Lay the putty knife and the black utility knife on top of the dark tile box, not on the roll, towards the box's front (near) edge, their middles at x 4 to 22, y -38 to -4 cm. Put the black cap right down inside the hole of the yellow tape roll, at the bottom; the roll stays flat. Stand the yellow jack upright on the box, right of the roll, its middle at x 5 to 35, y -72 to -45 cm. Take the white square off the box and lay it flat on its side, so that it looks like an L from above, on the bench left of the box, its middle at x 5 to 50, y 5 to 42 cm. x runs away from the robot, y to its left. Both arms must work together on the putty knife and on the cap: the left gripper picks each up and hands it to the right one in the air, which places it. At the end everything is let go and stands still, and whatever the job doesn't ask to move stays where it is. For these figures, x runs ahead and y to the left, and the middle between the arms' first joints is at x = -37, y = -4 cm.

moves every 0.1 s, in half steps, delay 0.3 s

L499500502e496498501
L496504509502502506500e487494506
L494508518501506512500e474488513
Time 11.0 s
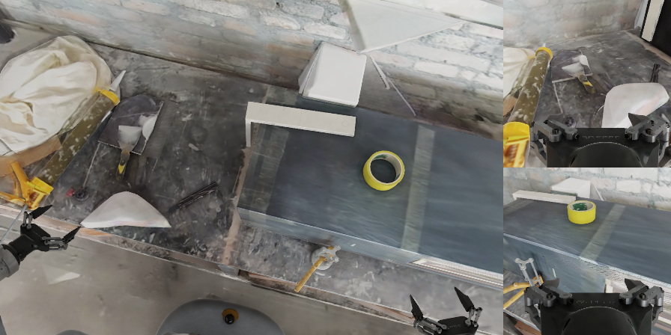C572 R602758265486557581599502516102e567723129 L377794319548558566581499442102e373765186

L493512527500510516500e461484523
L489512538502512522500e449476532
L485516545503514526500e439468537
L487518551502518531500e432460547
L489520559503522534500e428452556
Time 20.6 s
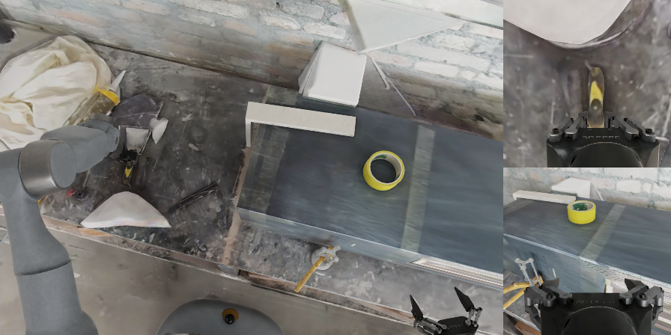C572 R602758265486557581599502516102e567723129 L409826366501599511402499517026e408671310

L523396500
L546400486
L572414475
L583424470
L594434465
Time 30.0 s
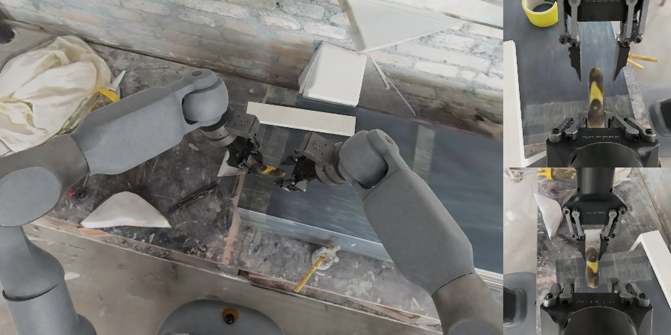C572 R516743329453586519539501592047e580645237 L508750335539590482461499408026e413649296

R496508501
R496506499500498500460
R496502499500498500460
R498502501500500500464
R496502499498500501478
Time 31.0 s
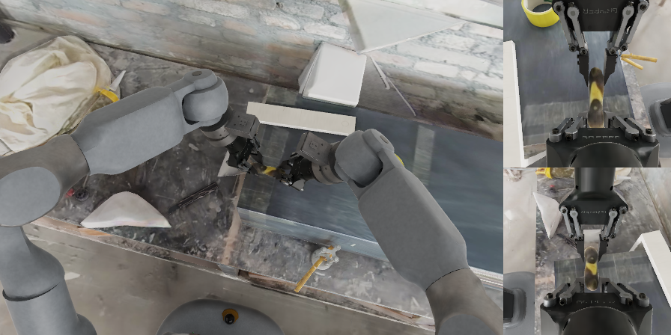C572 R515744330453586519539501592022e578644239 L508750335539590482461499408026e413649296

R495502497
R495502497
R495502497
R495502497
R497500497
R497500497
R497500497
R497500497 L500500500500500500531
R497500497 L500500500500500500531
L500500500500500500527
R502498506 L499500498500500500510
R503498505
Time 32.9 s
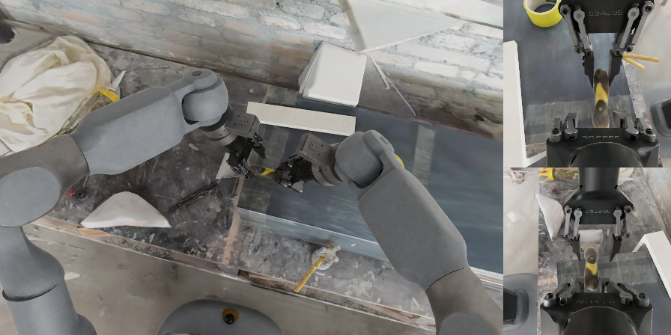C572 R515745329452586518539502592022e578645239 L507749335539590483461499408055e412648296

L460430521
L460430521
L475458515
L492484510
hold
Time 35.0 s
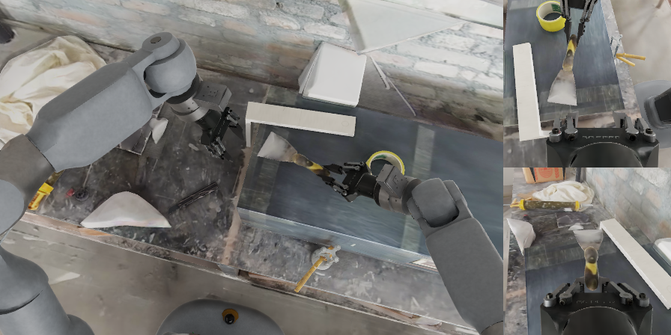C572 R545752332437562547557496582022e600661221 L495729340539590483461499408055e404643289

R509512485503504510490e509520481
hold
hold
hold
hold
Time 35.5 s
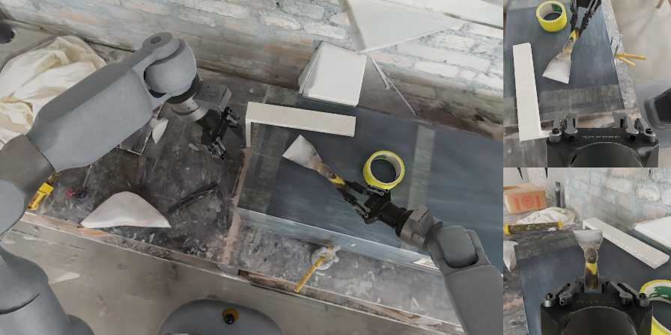C572 R556760327435546560568500573022e608675208 L495729340539590483461499408055e404643289

R500520500
R500540500
R499538498
R500522500
R499508502501500498520
R501504502499500498520
R498500499500500500518
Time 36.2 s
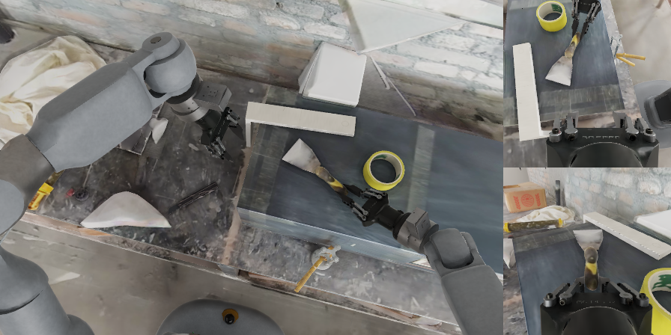C572 R556766327435546560568501573022e609677210 L495729340539590483461499408055e404643289

R498500499500500500506
hold
hold
hold
hold
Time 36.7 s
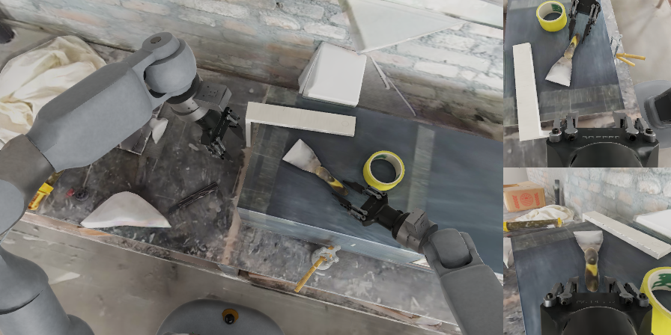C572 R556767327435546561568501573041e609677210 L495729340539590483461499408055e404643289

R507460494
R515418488
R485396490505488505500
R451402488507478513500
R427420490507474513505
R418428495507472513505
R405438492507470513506
R405444494507472513500
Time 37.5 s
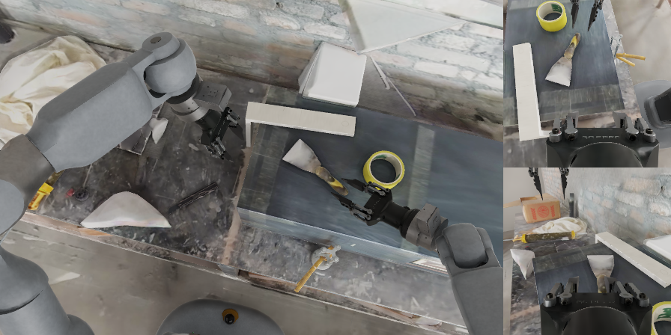C572 R550748323427541554560503580041e608674205 L495729340539590483461499408055e404643289

R403444493506472513505
R403444493506472513500
R405442494507472513505
R406442496507472513500
R408438497506472513505
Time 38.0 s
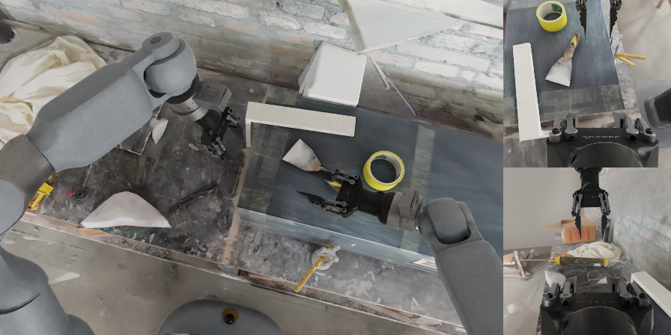C572 R527732321411528536538503592049e605670216 L495729340539590483461499408055e404643289

R413432498506470513500
R451458501504482507500
R485488506
R501502504
hold
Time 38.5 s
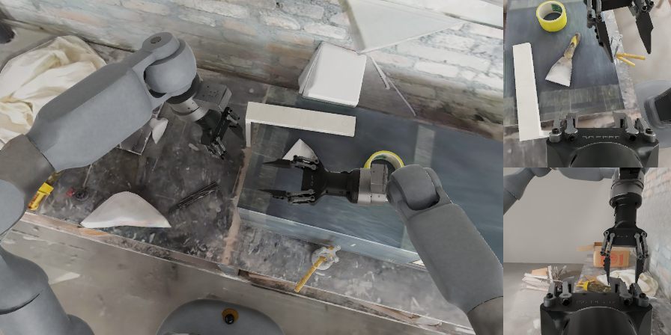C572 R505716320402516515515501599055e600667230 L495729340539590483461499408055e404643289

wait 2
L498506507e502502501
L486520526507500504500e505504505
L473542555517500510500e506506509
L459558581524502512500e512510513
L446572601529506517500e517514516
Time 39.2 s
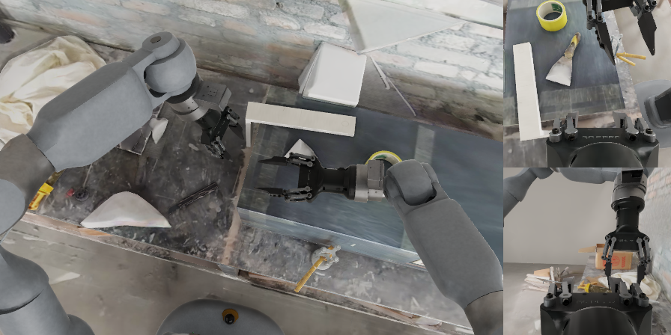C572 R504716320402516514514501599055e600667232 L495730341538591484461500408055e405643290

L433578621537508521500e520516520
L427580629539514523500e522518521
L419580633540520525500e523522523
L417578632540526527500e526526526
L423572622539532529500e528528526
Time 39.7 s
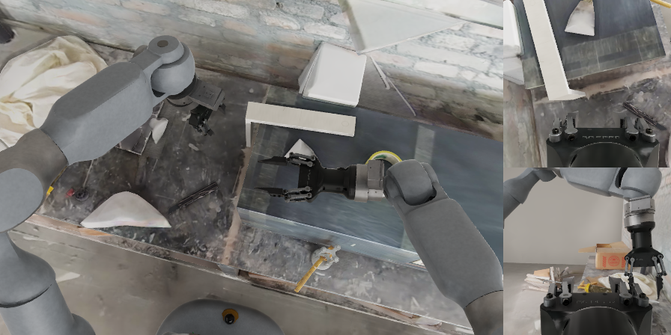C572 R504716320402516514514501599055e600667232 L482746366524597508454518413055e409646294

L427570608535538530500e528530526
L436570594529544530500e529532525
L443574573520548530500e530534527
L450578553514552529500e529536525
L454582531506554530500e529536523
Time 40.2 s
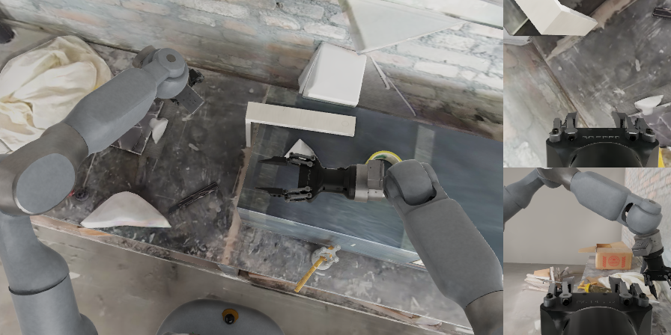C572 R504716320402516514514501599055e600667232 L462765397507592537425530441055e416653300

L455586508498552530500e528536521
L454586491493548527500e528536519
L453584477486546526500e525536518
L447582464482542525500e523534517
L447572458481536524500e522532513
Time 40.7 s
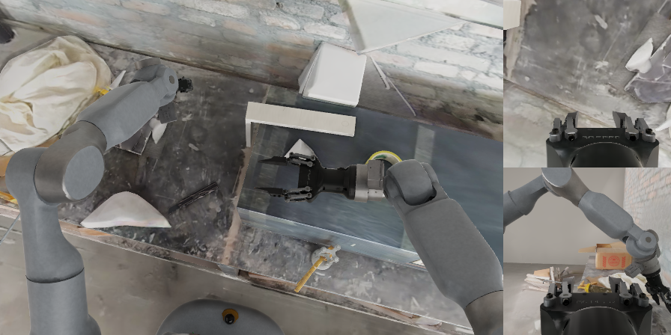C572 R504716320402516514514501599055e600667232 L450786406503591542401509486055e423662306

L445564455481530522500e520528511
L449552458480524520500e517526510
L455540464483518515500e512522507
L469526475488512509500e510514506
L479514485493506506500e505508503
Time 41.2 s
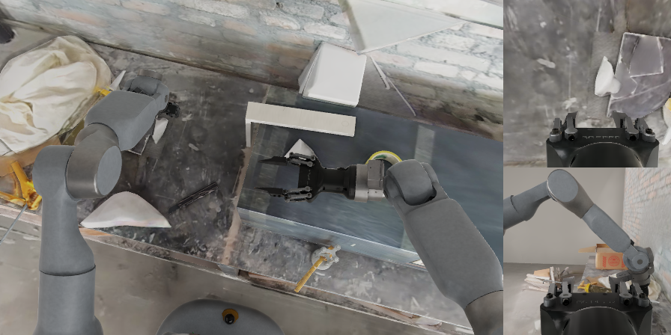C572 R504716320402516514514501599055e600667232 L437805396494596527403489520055e428670309

L494504493e502504501
hold
hold
hold
hold
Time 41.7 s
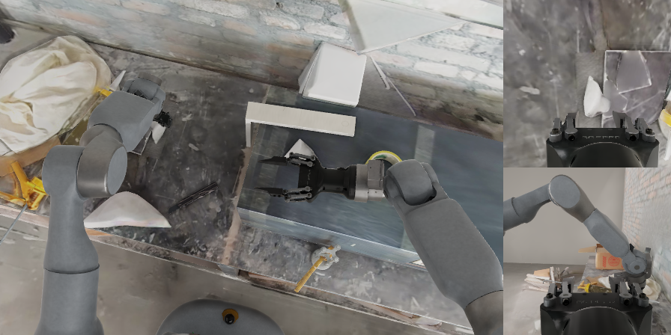C572 R504716320402516514514501599055e600667232 L431809391489597520406484529055e430673310

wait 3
L499504502500500500519
L497508505500500500519
L496510507500500500514
L494510508e467514509
L491510506e459514509
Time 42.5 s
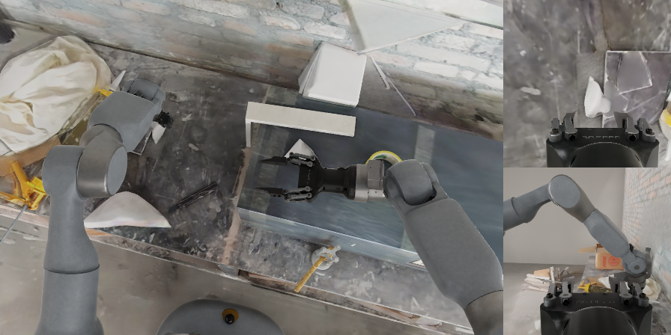C572 R504716320402516514514501599055e600667232 L431810391490597520406484529065e430673311

L495510505
L500510506
L496508507
L496510507
L494510508e477514506
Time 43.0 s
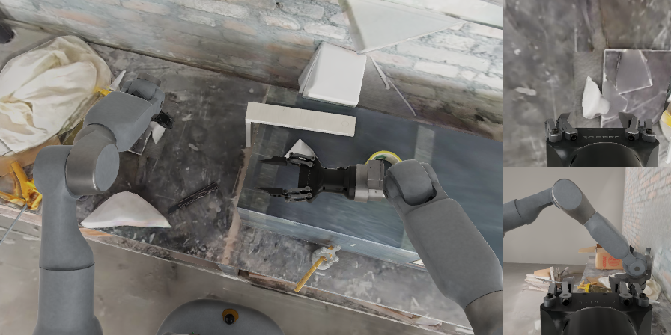C572 R504716320402516514514501599055e600667232 L430812392490597520406484529074e425675312

L493510506e475514507
L495508505
L498508507
L494510508
L495508505
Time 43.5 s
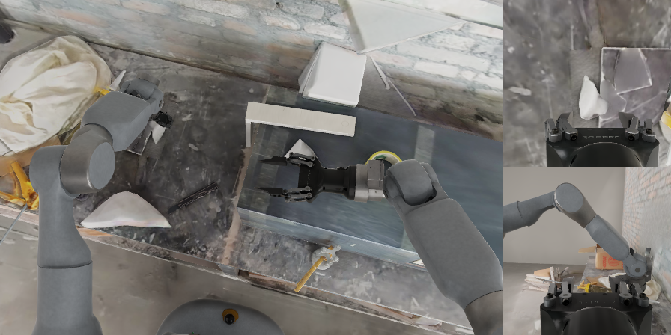C572 R504716320402516514514501599055e600667232 L429814394490597520406484529074e422678313

L497508503
L497508503
L497512503e486514504
L497512505e485514504
L499512502
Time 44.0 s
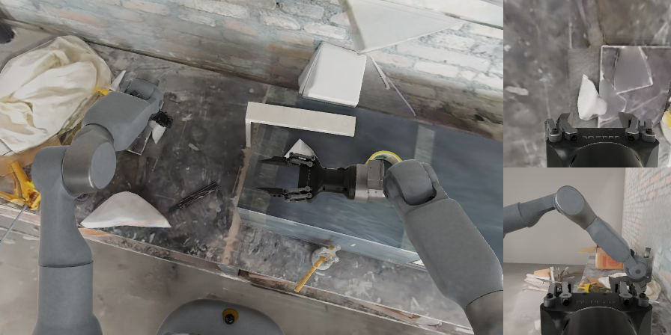C572 R504716320402516514514501599055e600667232 L428816395490597520406484529074e422680314

L499510502
L495510505
L495512505
L497512505
L499512502
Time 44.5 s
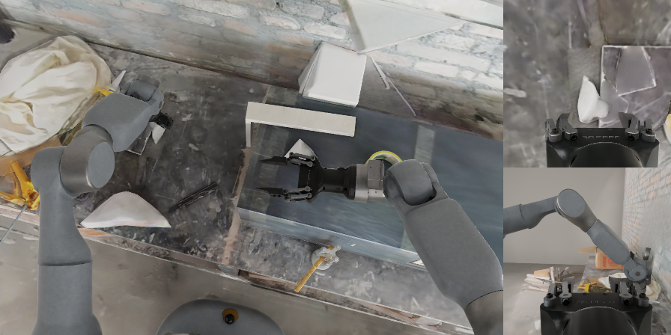C572 R504716320402516514514501599055e600667232 L428819395490597520406484529074e421683315

L497510505
L497512505
L497512505
L497512503
L499506502
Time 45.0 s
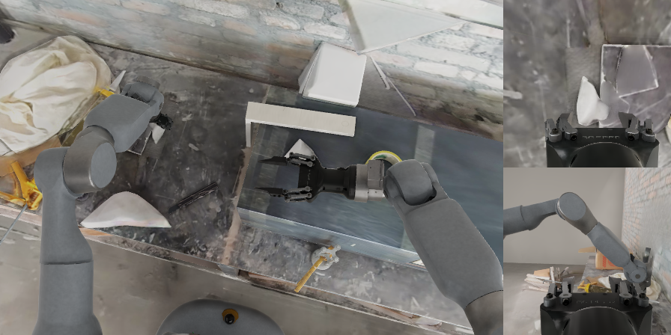C572 R504716320402516514514501599055e600667232 L427822395490597520406484529074e421685315

L499506502
L499510504
L499512502
L501508502
L501506502
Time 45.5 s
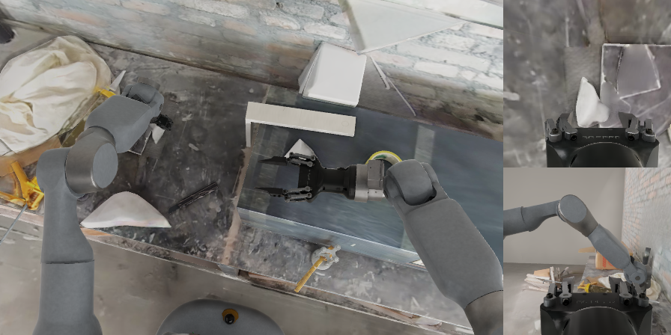C572 R504716320402516514514501599055e600667232 L427824396490597520406484529074e421687316

L501508502
L501508502
L501506502e490510503
L500500500
L500500500
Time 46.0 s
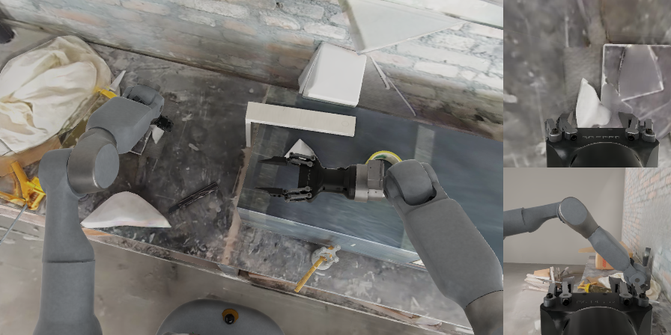C572 R504716320402516514514501599055e600667232 L427826396490597520406484529074e421688316

hold
hold
hold
hold
hold
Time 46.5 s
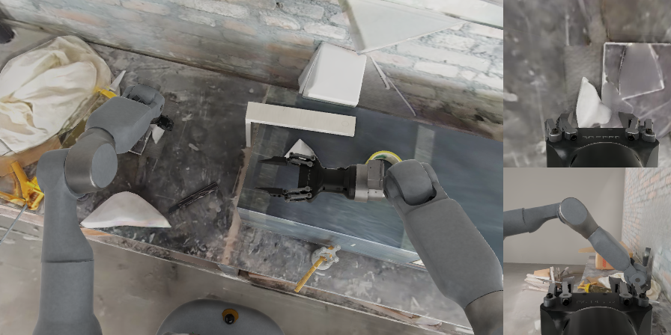C572 R504716320402516514514501599055e600667232 L427825396490597520406484529074e420689316

hold
L492500502
L485500504
L483500505
L483500505
L486502504
L490502501
L490500501
L488500501
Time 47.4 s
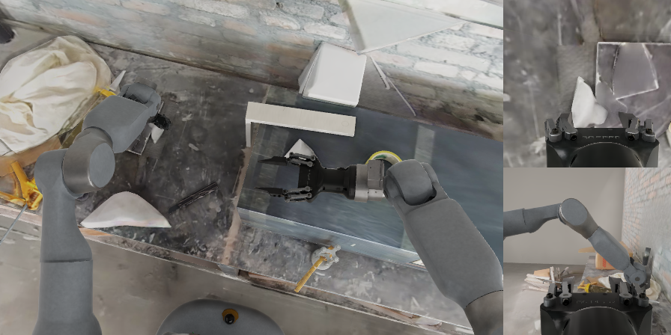C572 R504716320402516514514501599055e600667232 L424825397490597520406484529074e419690316

L484500502
L488500503
L492500502
L496500501
hold
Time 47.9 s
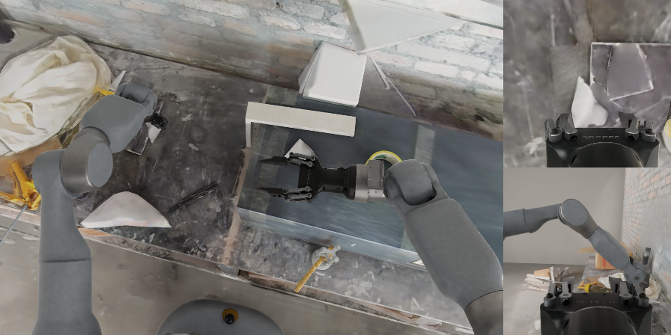C572 R504716320402516514514501599055e600667232 L422826398490597520406484529074e418690316

hold
hold
L490500501
L482500503
L479498506
L483496505
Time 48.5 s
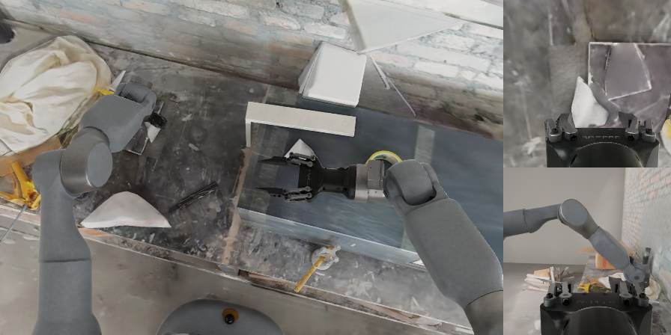C572 R504716320402516514514501599055e600667232 L422825398490597520406484529074e417690316

L485496506
L483496505
L493484504
L506474498
L511440493e509444487
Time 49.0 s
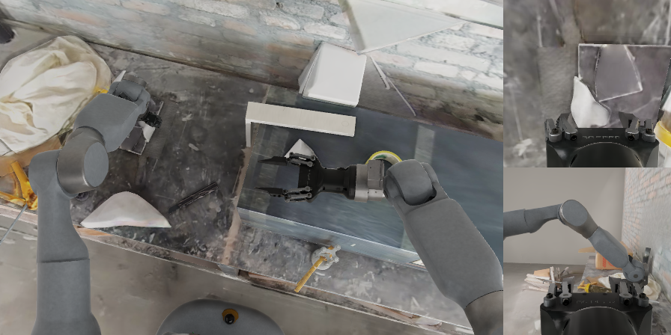C572 R504716320402516514514501599055e600667232 L417825399490597520406484529074e416689316

L509418485e507422480
L496406478500502500482
L485414467500502500482
L486454473498500501487
L496490485
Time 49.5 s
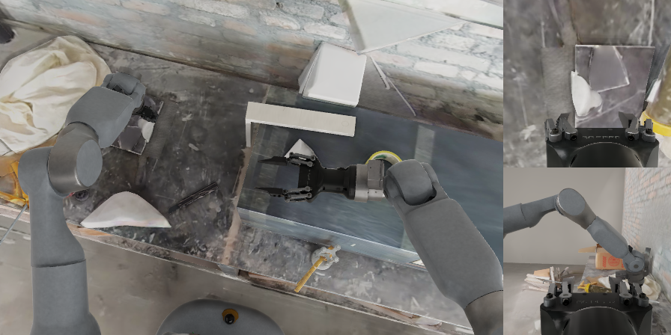C572 R504716320402516514514501599055e600667232 L417812398490597521406484529072e416680314

L504506491
L503502495
L503500497
L503500497
hold
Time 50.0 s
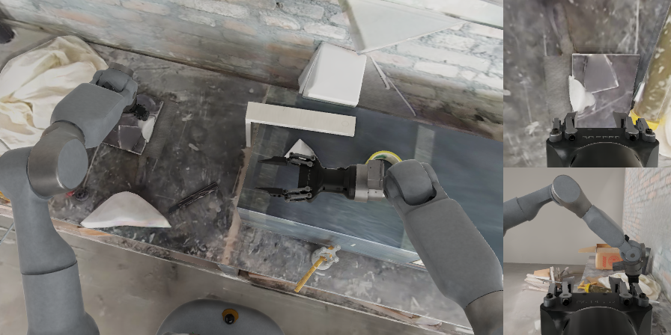C572 R504716320402516514514501599055e600667232 L415803394489597520406484529057e413670310

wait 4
L497502495501498498500e498496499
L489506480500490494500e492488494
L470512456499478490500e484478488
L450518435501468487500e475468482
L431520413502456485500e469460475
L418522394500446485500e466456472
L403520377501440487500e465456468
L398518364500434492500e464456466
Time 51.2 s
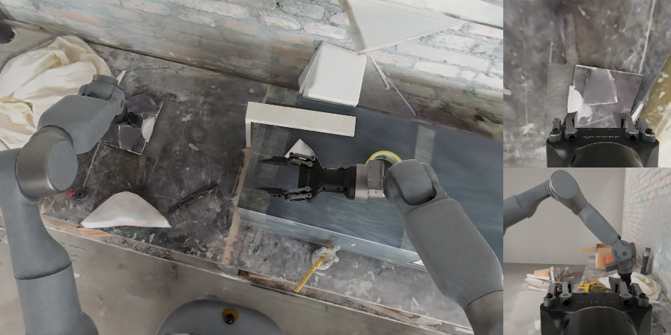C572 R504716320402516514514501599055e600667232 L410805386495598521401492511057e410665307

L396518352497432495500e464460464
L409514352497436497500e467466468
L422510361496444501500e471472470
L444508384494456502500e477480477
L470506425496474501500e486488487
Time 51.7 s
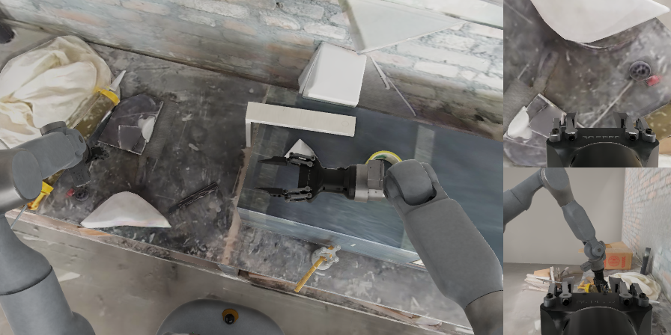C572 R504716320402516514514501599055e600667232 L386808357491598520411501455057e402655299

L487502468498490501500e495496495
L498502492
hold
hold
hold
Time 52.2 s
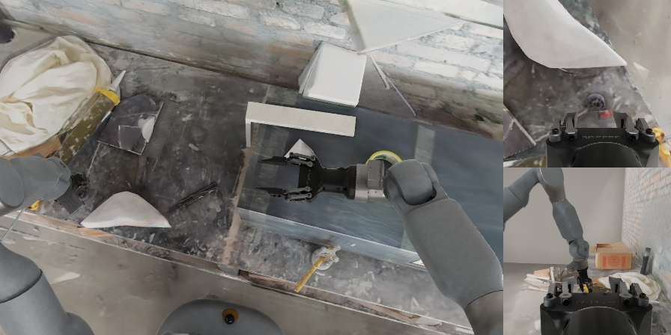C572 R504716320402516514514501599055e600667232 L376809338486598514426499433057e398651295

L493530504
L486558508
L482572509
L489546513
L495530512
L497528511
L495526505
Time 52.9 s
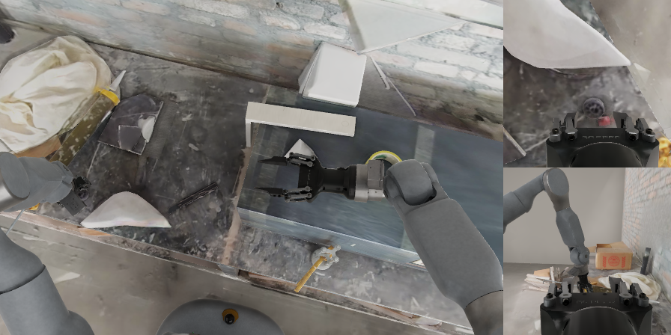C572 R504716320402516514514501599055e600667232 L374820338486598514426499433057e396659300

L496520507
L500510508502502499460
L499504504502500499460
L501500502500500500460
L500500500500500500464
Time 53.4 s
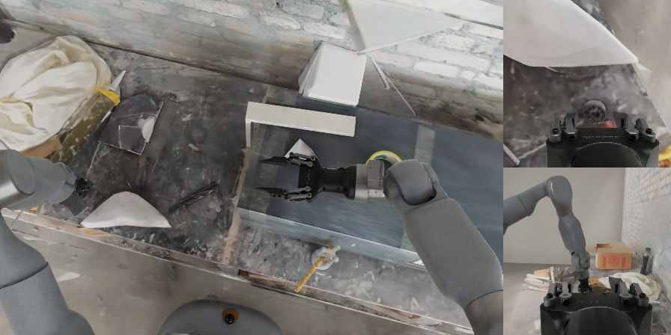C572 R504716320402516514514501599055e600667232 L373826340486598514426499433053e395665303

L500500500500500500464
L500500500500500500464
L502486499
L503472497
L508446492
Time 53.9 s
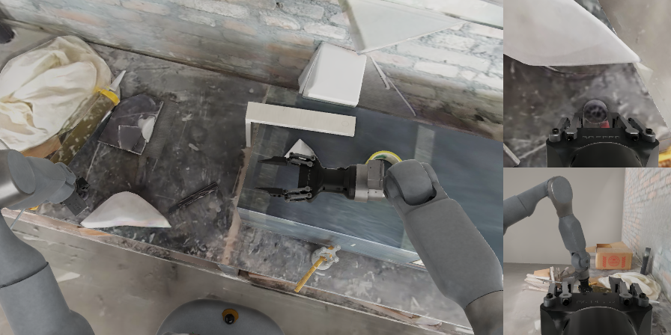C572 R504716320402516514514501599055e600667232 L373826340486598514426499433037e395664303

L510428485
L531410484504506484490
L547400483508512469490
L561404482511512464490
L574412484511512464490
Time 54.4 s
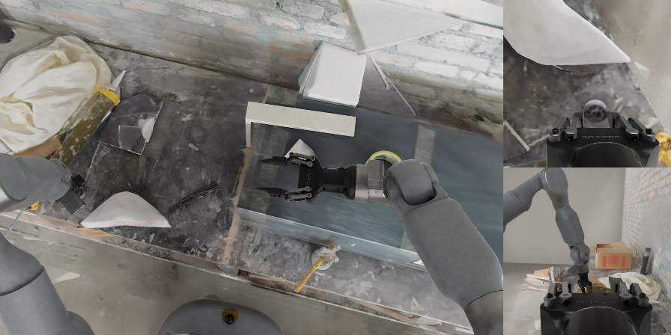C572 R504716320402516514514501599055e600667232 L375814339488598515425501434037e395655297

L585420486511512462490
L586422488511512464490
L590424488511512464490
L594426489511512462490
L594428489511512462490
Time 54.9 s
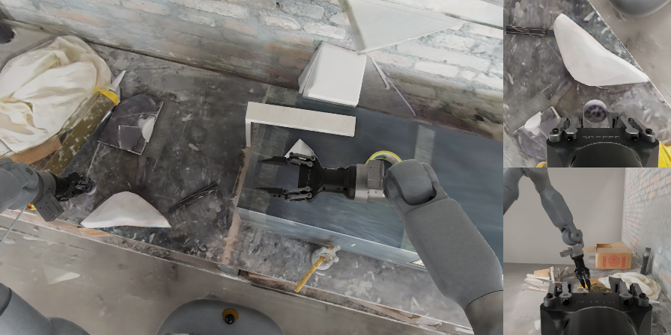C572 R504716320402516514514501599055e600667232 L392790336521595524423531444037e385639275

L594430489511514464490
L596430489511514464490
L596432489511512462490
L599432490511514462490
L601430490511514462490
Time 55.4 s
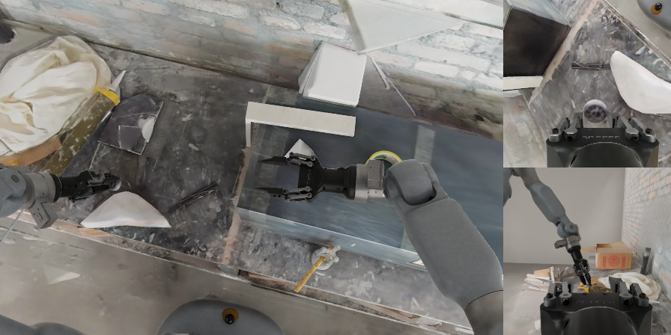C572 R504716320402516514514501599055e600667232 L416772334553580528432560458037e375636261

L601430490511514464490
L600432486511514464490
L602430485511514462490
L600430486511514462490
L600432486511514464490
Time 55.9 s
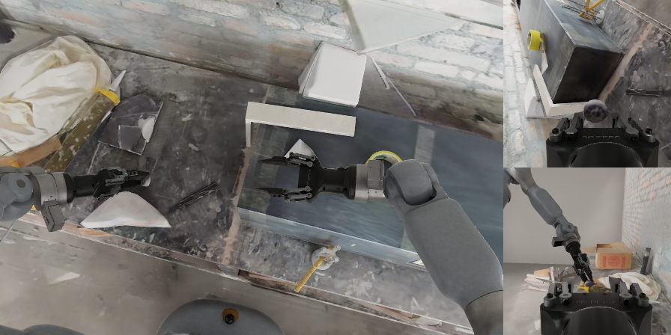C572 R504716320402516514514501599055e600667232 L440754332579555527452583471037e364643255

L599434484511514464490
L601432482511516462490
L598432480511516462490
L595432483511514462490e484576558
L593430484511512462490e504564569
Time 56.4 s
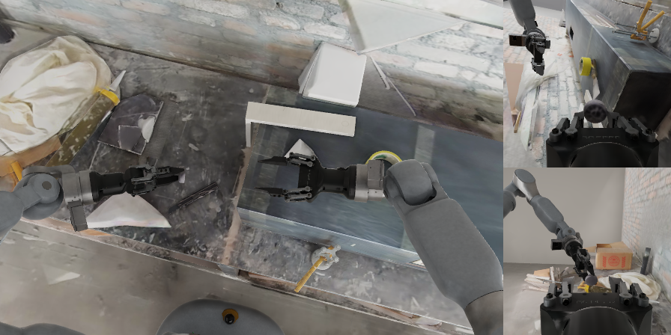C572 R504716320402516514514501599055e600667232 L465737328595524520479597485037e353657260

L592432482511514464490
L594432479511514464490
L557462489507508480490
L517492495501502496490
L499500504
